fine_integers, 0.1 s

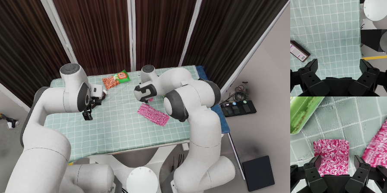R 573 -47 20, 3 -1 -100, -99 16 -3, 68. L 325 258 301, -1 1 -100, -100 -2 1, 85. Camera -105 10 1126, 53 -3 -85, -4 -100 2
57302,-4692,2001,-20245,23773,-425,6817,32531,25823,30118,22451,-21902,-195,8492

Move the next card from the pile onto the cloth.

57478,-4577,1701,-20320,23761,-365,6830,32529,25823,30114,22450,-21902,-196,8494
